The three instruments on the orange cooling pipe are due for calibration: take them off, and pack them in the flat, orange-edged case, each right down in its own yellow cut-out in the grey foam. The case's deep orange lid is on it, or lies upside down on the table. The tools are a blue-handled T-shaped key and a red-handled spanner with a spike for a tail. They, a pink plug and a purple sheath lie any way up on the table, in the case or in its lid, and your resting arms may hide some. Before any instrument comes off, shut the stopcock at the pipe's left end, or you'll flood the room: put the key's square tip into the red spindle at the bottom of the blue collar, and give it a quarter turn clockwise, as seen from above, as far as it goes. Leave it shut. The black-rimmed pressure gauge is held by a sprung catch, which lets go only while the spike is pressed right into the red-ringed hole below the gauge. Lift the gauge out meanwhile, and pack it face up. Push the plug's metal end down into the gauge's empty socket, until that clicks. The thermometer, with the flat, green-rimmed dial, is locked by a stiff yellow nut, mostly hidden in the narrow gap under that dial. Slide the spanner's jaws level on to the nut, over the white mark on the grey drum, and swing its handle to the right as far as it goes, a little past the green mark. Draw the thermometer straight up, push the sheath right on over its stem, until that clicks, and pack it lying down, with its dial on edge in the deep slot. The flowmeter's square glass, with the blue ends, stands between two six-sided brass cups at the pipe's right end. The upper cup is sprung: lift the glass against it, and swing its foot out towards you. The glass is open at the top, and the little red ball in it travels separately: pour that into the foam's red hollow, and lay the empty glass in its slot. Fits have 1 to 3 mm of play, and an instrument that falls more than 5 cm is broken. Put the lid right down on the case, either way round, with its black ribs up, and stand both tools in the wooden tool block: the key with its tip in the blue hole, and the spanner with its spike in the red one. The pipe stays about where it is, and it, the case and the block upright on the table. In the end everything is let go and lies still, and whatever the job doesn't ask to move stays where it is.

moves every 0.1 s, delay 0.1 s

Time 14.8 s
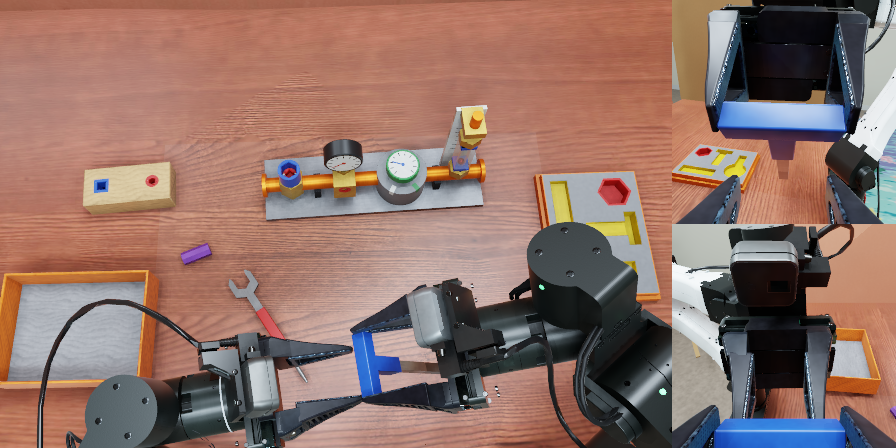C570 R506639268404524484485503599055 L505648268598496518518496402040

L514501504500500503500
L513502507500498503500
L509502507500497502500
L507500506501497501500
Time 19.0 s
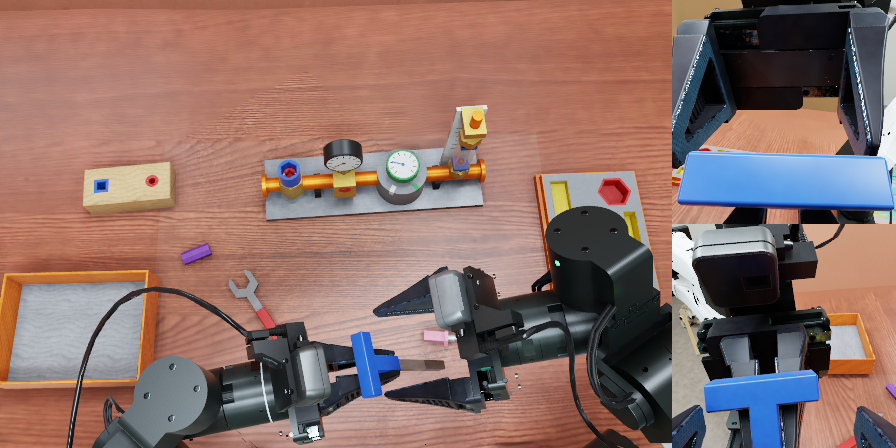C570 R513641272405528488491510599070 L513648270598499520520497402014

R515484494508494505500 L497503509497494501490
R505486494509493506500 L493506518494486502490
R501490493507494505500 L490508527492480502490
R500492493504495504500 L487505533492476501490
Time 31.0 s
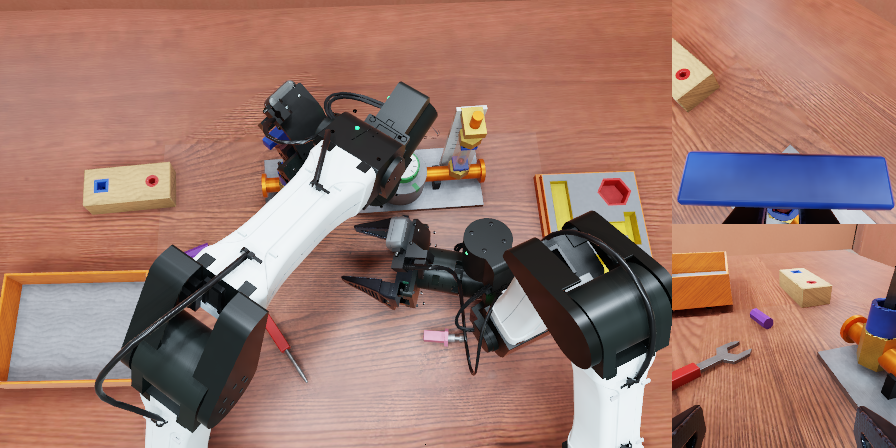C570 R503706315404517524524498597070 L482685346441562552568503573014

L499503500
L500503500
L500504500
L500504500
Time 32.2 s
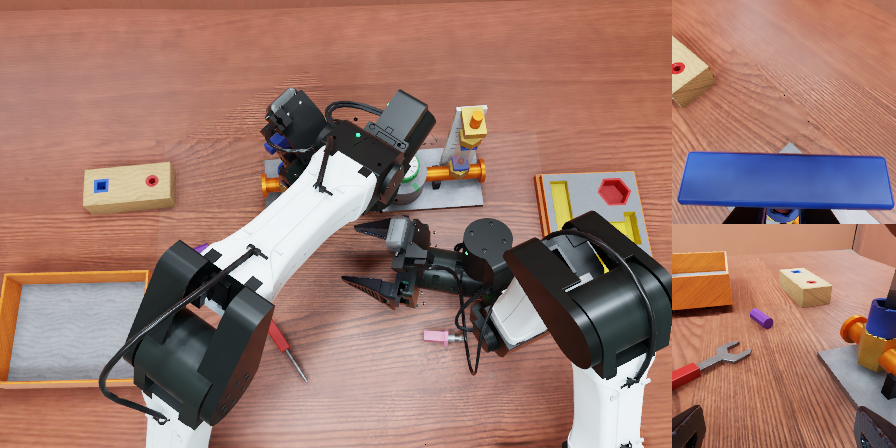C570 R503706315404517524524498597070 L483688346441561553568503573014

L499500500500508499490
L497498501501516498490
L497498500499522498490
L498498501497525499490
L498499502496526500490
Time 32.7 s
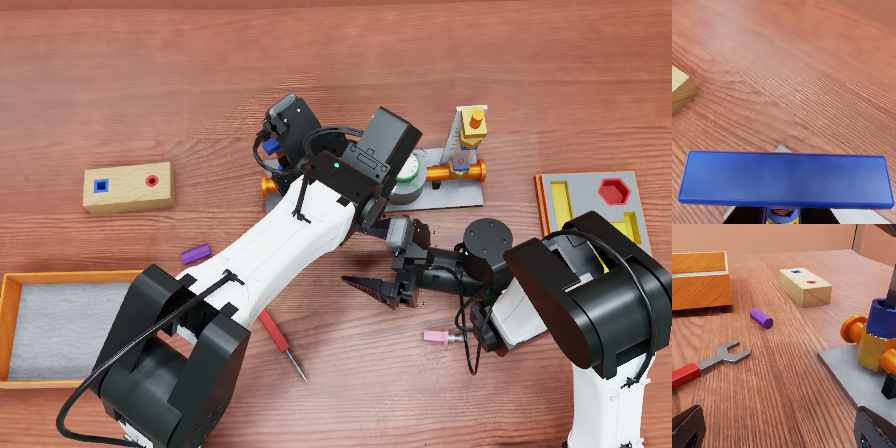C570 R503706315404517524524498597070 L482688346453559565581500559014

L499499502495528501490
L499499503496528501490
L500499502496529501490
L500499502496529501490
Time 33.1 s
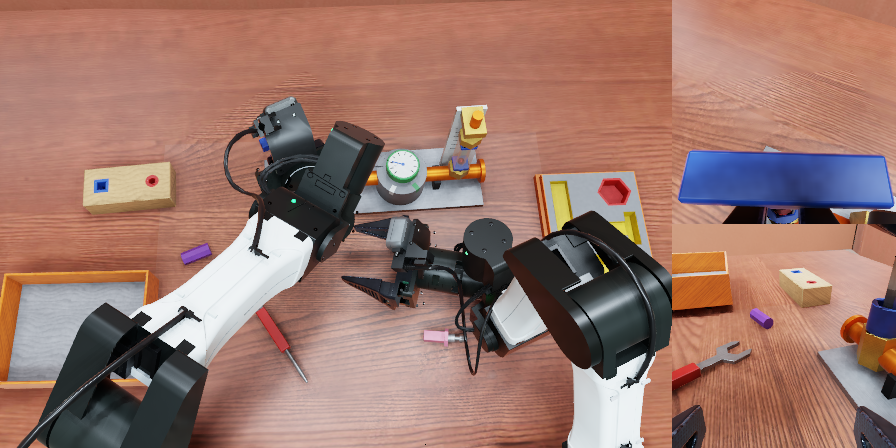C570 R503706315404517524524498597070 L482688346474560575595500532014

L501499502497529501490
L501499502498530502490
L501499501498530502490
L501499501498530502490
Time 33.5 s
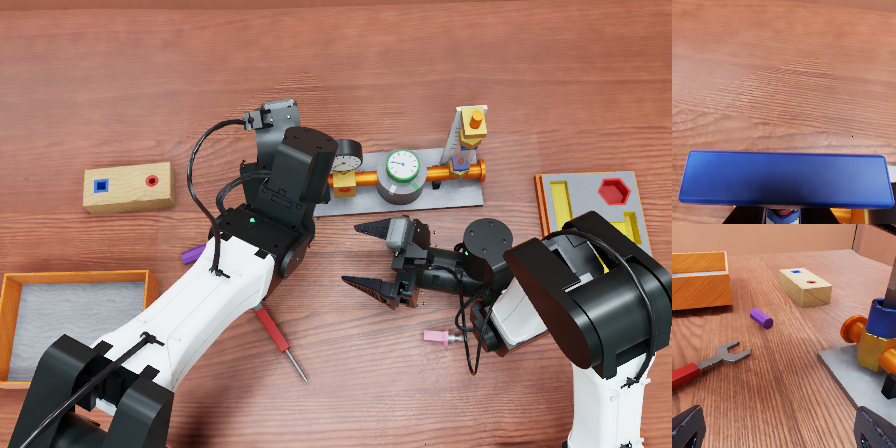C570 R503706315404517524524498597070 L482688346493562579600500509014

L502499501499530502490
L502499500500531502490
L502499499500531502490
L502500499500531502490
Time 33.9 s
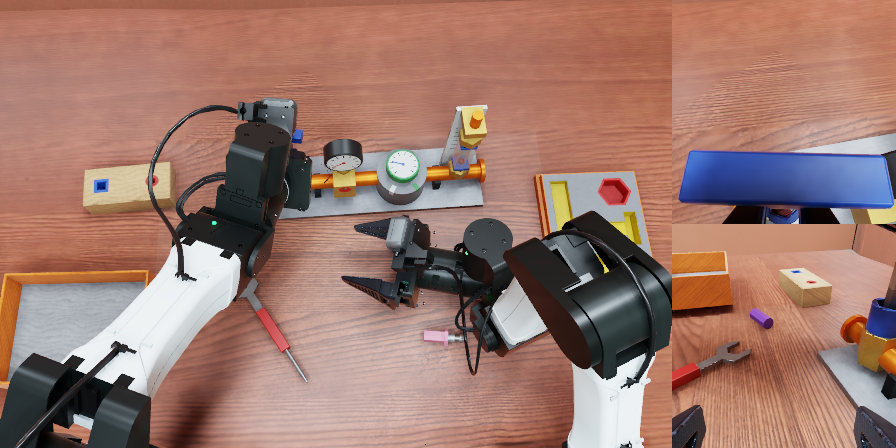C570 R503706315404517524524498597070 L481688346518563576597500477014

L502500498500530501490
L503500498501530501490
L503500498501531501490
L503499499500531502490
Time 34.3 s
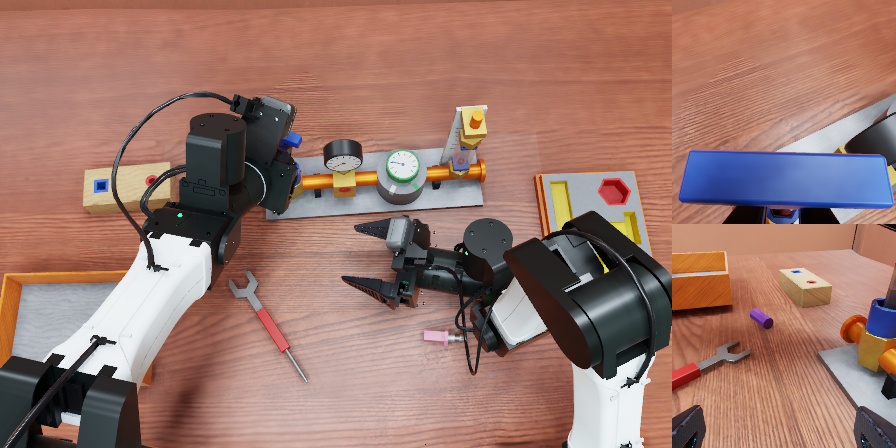C570 R503706315404517524524498597070 L481688346539563568587499451014

L503499499501531502490
L503499498502531501490
L502499498502530500490
L502499498502522500490
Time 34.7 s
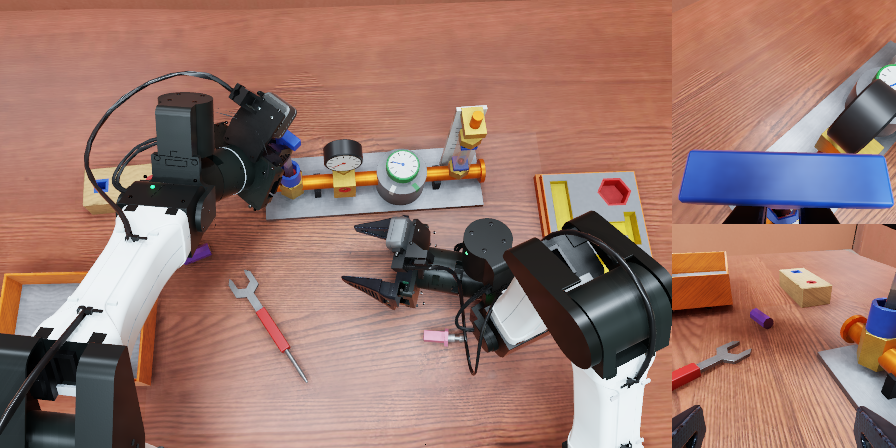C570 R503706315404517524524498597070 L481688347554564555572500430014

L501498499503514500490
L501499498502507500490
L500499499500504499490
hold
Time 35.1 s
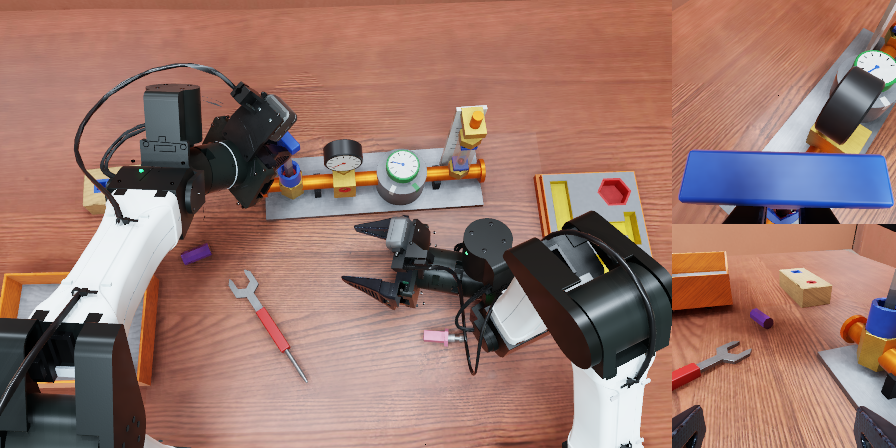C570 R503706315404517524524498597070 L482688346559563551565502424014

hold
hold
hold
hold
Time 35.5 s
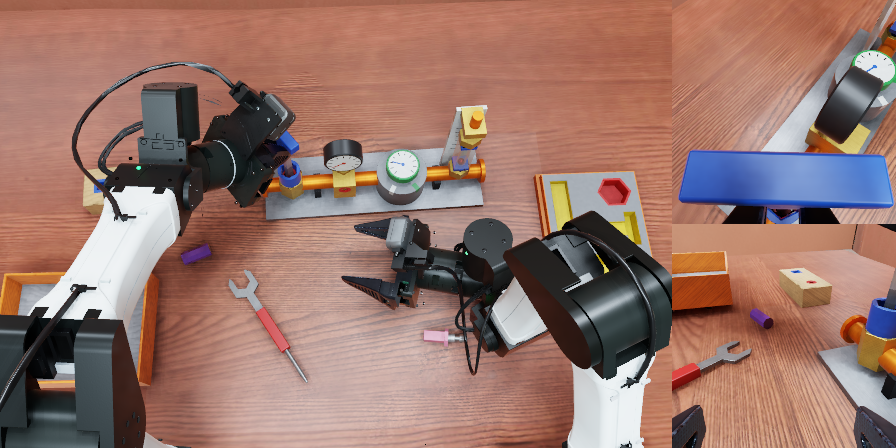C570 R503706315404517524524498597070 L481688346560563550564501423014

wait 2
L502498500501494500490
L502497500502487500490
L502497499501487500490
L501495499500490500490
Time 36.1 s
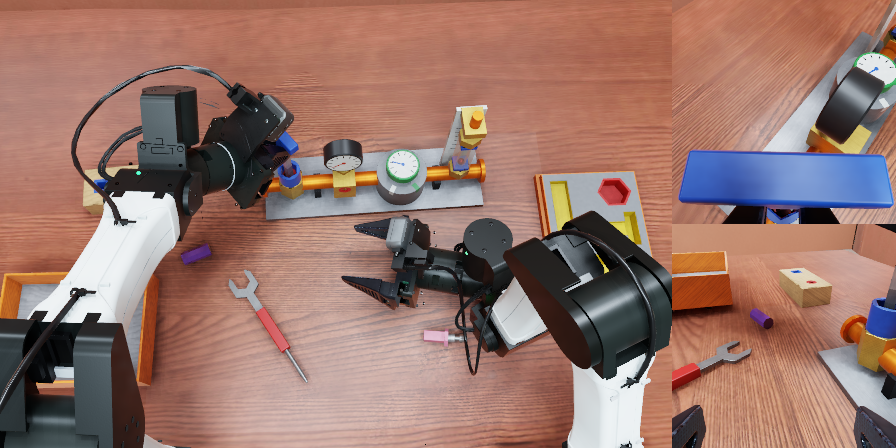C570 R503706315404517524524498597070 L481688346558562553567501426014

L500494500500492500490
L500492500501494500490
L500493499501495501490
L500493499501495501490
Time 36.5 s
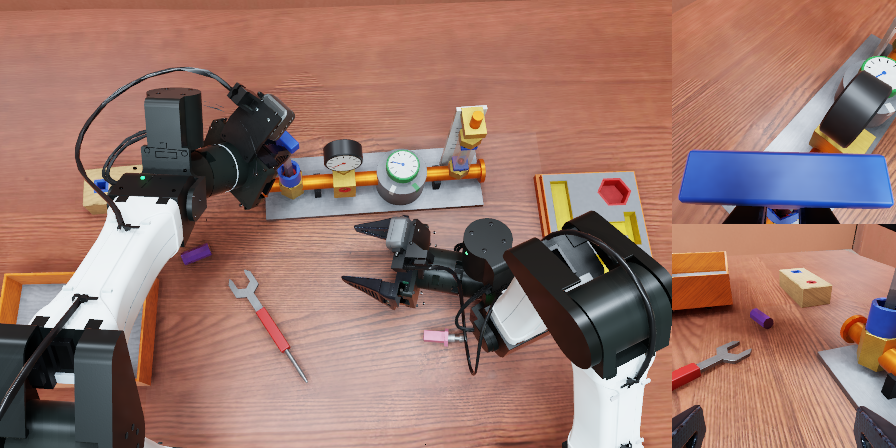C570 R503706315404517524524498597070 L481688346556562554569500428014

L501493499501495501490
L501492499501495501490
L501492499502496501490
L500493499502496500490
L500494499
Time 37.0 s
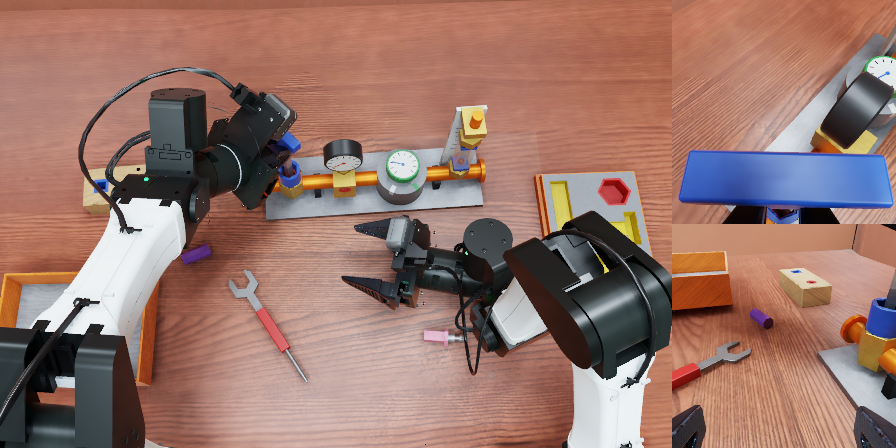C570 R503706315404517524524498597070 L482688346554563556571502430014

L500495500
L500496500
L500498500
hold
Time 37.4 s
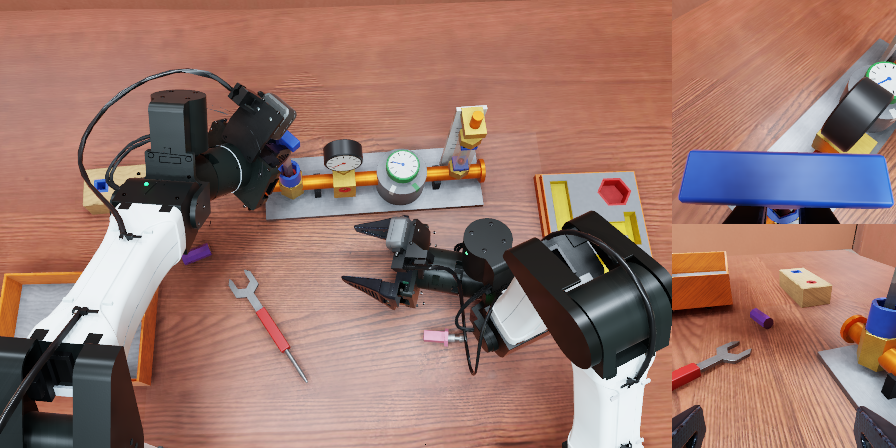C570 R503706315404517524524498597070 L481686346553562557573502431014

hold
hold
hold
R493502493497506496467 L501497501
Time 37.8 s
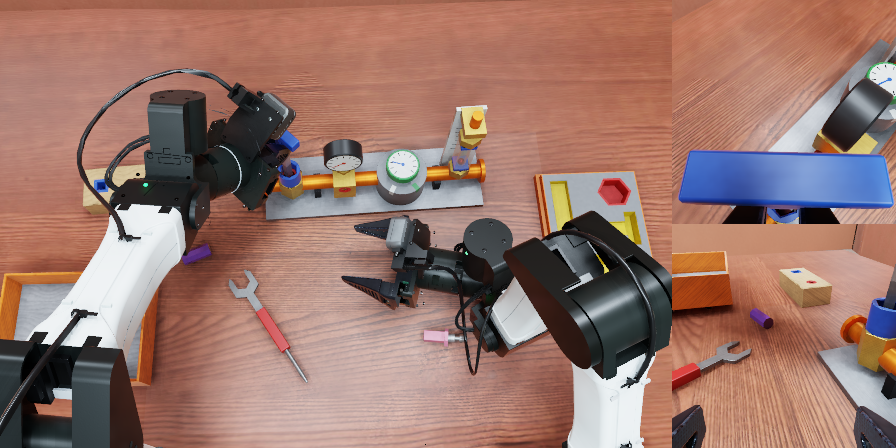C570 R503707314405518524524499597061 L481686346553562558573502431014

R487504486494511492467 L501494501500502499490
R482500483493516489485 L501490501
R482489490496520490500 L502487501500503499490
R483487496497523490500 L503482501500503499490
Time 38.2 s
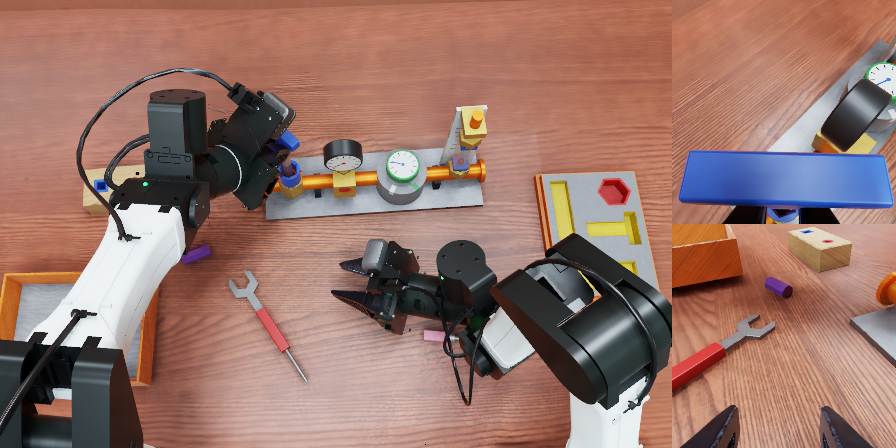C570 R497711305410534528531505595037 L481686346553563557573501431014

R485490497496525490500 L502479502501503499490
R486490498496526491500 L502475503503503499490
R486488500497527492500 L503472503503503499490
R482483503497527493500 L503470503503502499490
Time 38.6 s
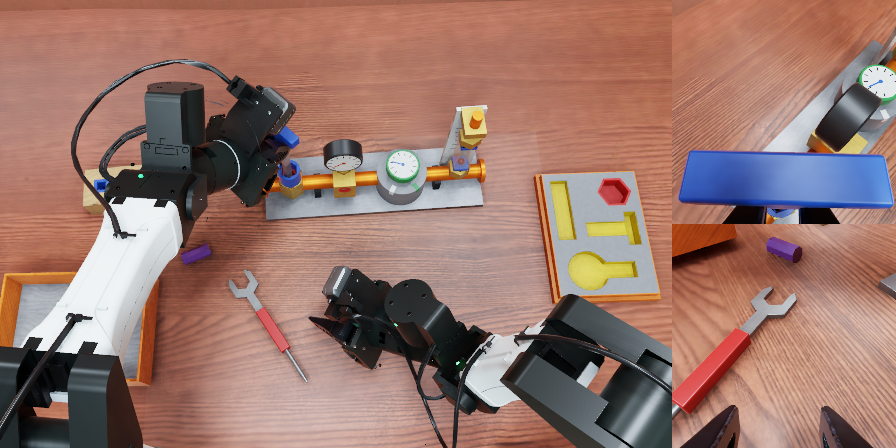C570 R492716296425555537547506588037 L481682345553564555572500431014

R478477504498527495500 L503470503504502499490
R475473504499527497500 L496470505504500498490
R474473502499527497500 L489471506504497498490
R476474502499525499500 L475478506504492498490
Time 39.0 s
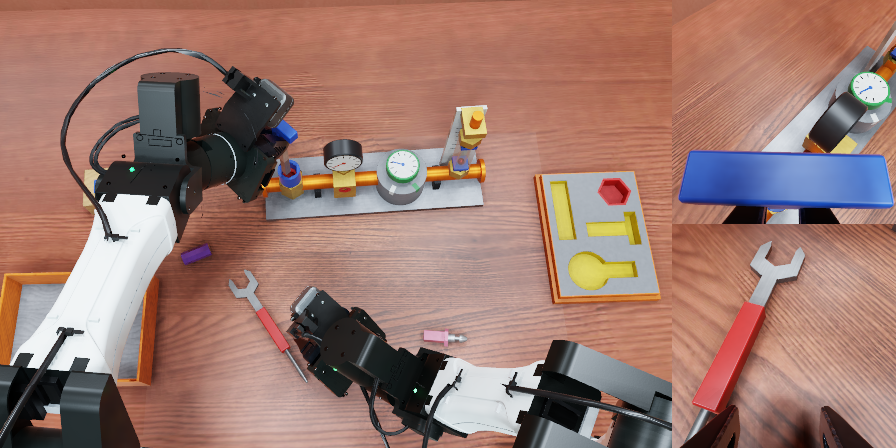C570 R487718290446571545564499577037 L480677345553565555573499431014

R476474503500523502500 L463485507504488499490
R479480503499521501500 L458493506503486499490
R481490506499518501500 L456502503501484499490
R481494509500514503500 L455508501500484499490
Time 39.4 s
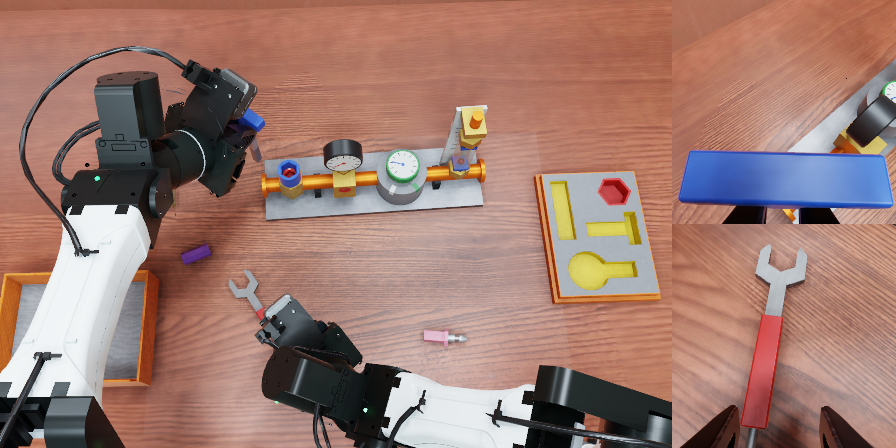C570 R481715287460576552576496565037 L468674346545562565582502442014

R483497511500511503500 L455507501499484499490
R486497511501508503500 L455506501500483499490
R487496512501506504500 L455505502500483499490
R489495513502504504500 L455506501500483499490
